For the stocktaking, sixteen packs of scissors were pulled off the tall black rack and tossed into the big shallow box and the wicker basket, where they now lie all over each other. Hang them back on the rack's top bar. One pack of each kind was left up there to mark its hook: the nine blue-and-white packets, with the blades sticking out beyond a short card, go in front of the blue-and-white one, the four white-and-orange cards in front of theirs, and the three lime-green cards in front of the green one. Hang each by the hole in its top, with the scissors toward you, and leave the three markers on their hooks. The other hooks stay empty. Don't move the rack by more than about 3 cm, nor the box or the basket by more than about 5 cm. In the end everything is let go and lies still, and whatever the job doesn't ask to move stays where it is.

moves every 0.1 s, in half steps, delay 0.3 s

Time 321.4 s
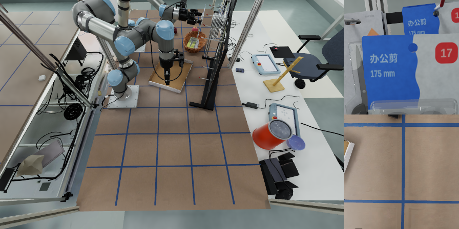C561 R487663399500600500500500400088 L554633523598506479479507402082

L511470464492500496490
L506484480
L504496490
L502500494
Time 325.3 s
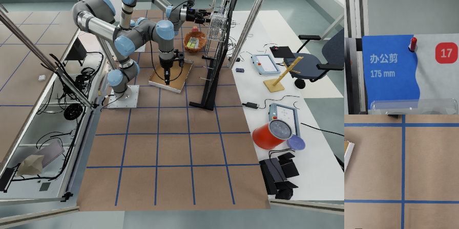C561 R487663399500600500500500400088 L566627511596499473473500404082

L508500498500504500490
L506498500
L504498500
hold
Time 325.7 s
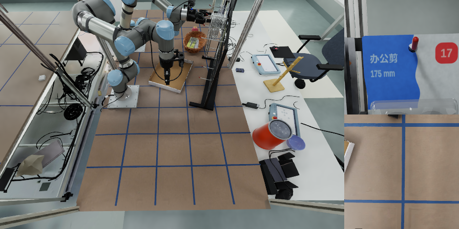C561 R487663399500600500500500400088 L567627510596499473473500404082

hold
hold
hold
hold
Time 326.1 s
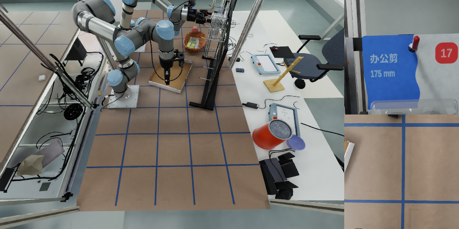C561 R487663399500600500500500400088 L568627510596499471471500404082

hold
L500500500500500500514
L500502500500500500506
L498502500500500500506
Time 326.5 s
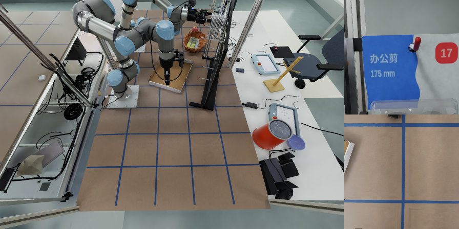C561 R487663399500600500500500400088 L568627510596499471471500404082

L496502502500500500506
L496502502500500500505
L496502502
L496502500
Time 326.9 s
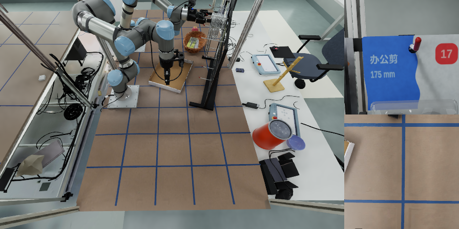C561 R487663399500600500500500400088 L568627510596499471471500404088

hold
hold
hold
L482502504
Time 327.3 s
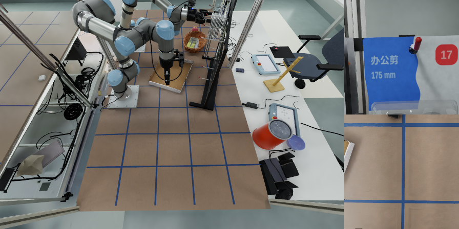C561 R487663399500600500500500400088 L568628511596499471471500404087

L450500515
L434500519
L442500517
L458500511
L476500506
L488500502
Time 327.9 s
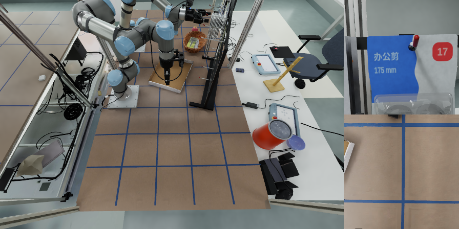C561 R487663399500600500500500400088 L562628512596499471471500404087

L494500500
hold
hold
hold
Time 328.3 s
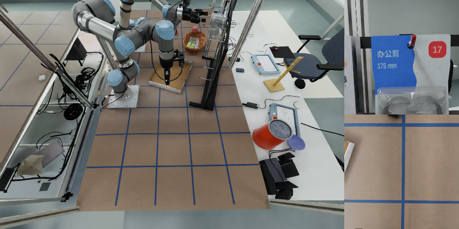C561 R487663399500600500500500400088 L559628513596499471471500404087

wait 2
L504502504502498500500
L510506516510498502500
L523512534520496506500
L535522559532494511500
L546530587546492517500
L552542613558490523500
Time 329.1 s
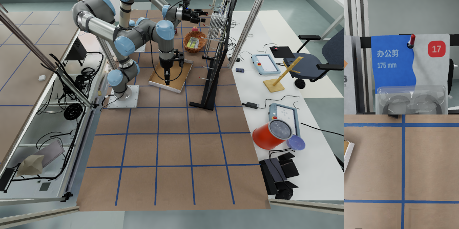C561 R487663399500600500500500400088 L560628514596500472472502404087

L554554639569492529500
L553564663577494535500
L543574685583498541500
L530584706587502546500
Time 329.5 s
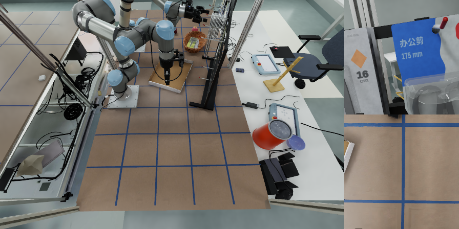C561 R487663399500600500500500400088 L565632524596512476474519405087

L512590720589506552500
L490596730589512558500
L466600735585518563500
L440600733579524567500
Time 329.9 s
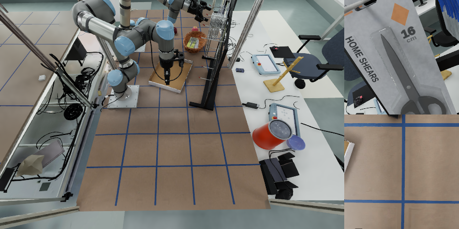C561 R487663399500600500500500400088 L570641546593535486470546416087

L416600728571530571500
L394596716561534571500
L376590700553536571500
L363584682543538569500
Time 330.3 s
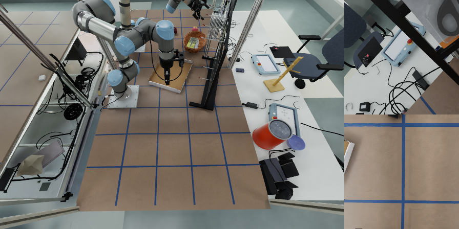C561 R487663399500600500500500400088 L566653575579561497450562439087

L355576661533538565500
L352566639525538562500
L356556617517536556500
L366546594511534548500
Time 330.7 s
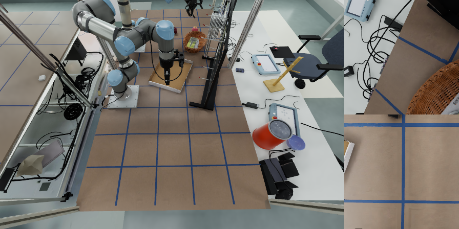C561 R487663399500600500500500400088 L552663598558581503426554461087

L381538574507530540500
L401528556503524532500
L427520539500518524500
L452514525500512516500
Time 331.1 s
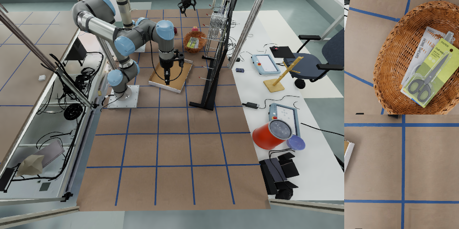C561 R487663399500600500500500400088 L535670612539592502410538477087

L472508514500506508500
L486506506
L492504504
L496502502
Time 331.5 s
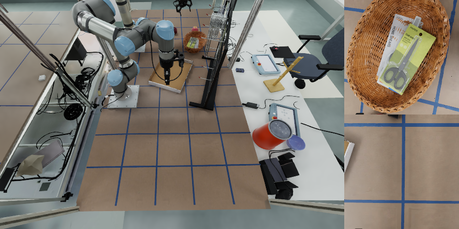C561 R487663399500600500500500400088 L527672616530595500406530484087

hold
hold
hold
hold
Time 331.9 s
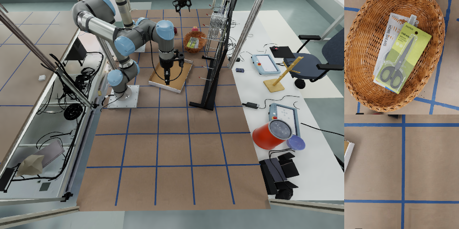C561 R487663399500600500500500400088 L526672617530595500406529484087

hold
L510516500500504502500
L536558499504514508500
L570622499508530516500
L604694494512546524500
L622760488517560530500
L598722486512550524500
L590754478512556526500
L576766473512556526500
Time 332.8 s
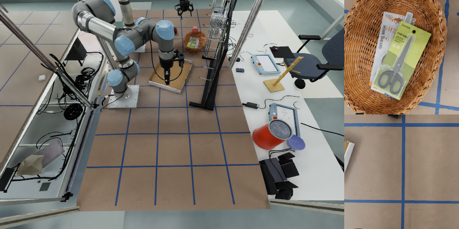C561 R487663399500600500500500400088 L534689617523597500403523498087

L554712477510546522500
L542708475508544520500
L528666478506534516500
L518618484504524512500
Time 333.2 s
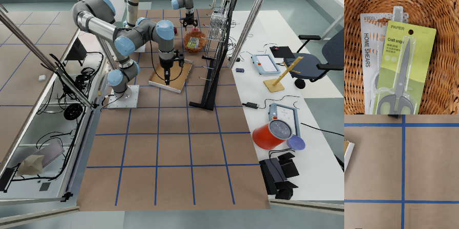C561 R487663399500600500500500400088 L545719615512599501403511521087

L512574488502516506500
L508540494502508504500
L506520496
L504508498
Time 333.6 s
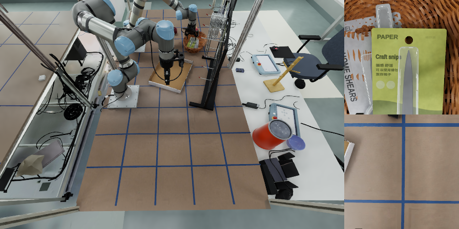C561 R487663399500600500500500400088 L548737613506600502406505534087

L504504498
hold
hold
hold
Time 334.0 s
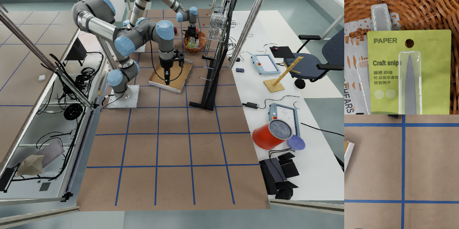C561 R487663399500600500500500400088 L548740612505600502407504535087

hold
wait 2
L498502500500500500460
L500504500500500500460
L500506500500500500460
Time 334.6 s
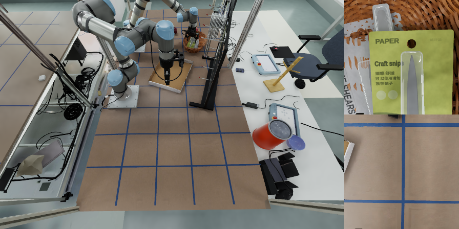C561 R487663399500600500500500400088 L548740612505600503407504536087

L498508500
L498510500500500500460
L498510500500500500475
L498510500500500502484
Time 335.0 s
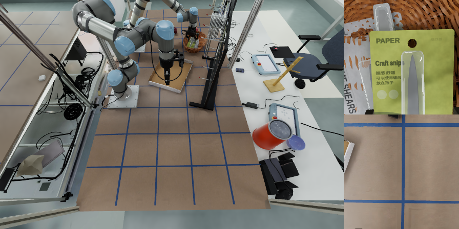C561 R487663399500600500500500400088 L549740612505600503407504536056

L498510500500500502484
L498512500
L500510500
L500510500
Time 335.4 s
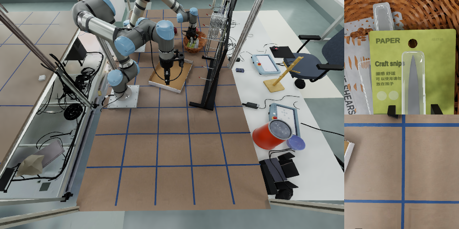C561 R487663399500600500500500400088 L549741612505600503407504536031

L500508500
L500506500
L500504500
hold
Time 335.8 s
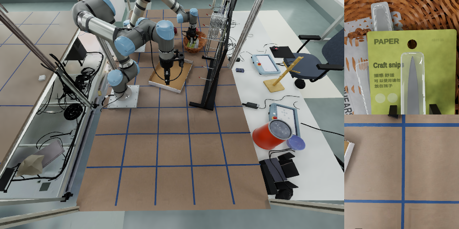C561 R487663399500600500500500400088 L549742612504600503407503536031

hold
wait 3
L500500500500500500469
L500500500500500500469
L500500500500500500469
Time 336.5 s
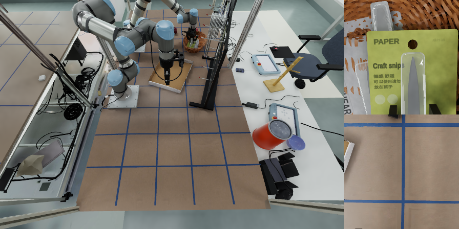C561 R487663399500600500500500400088 L549742612504600503407503536031

hold
L500500500500500500483
L500500500500500500483
L500500500500500500483
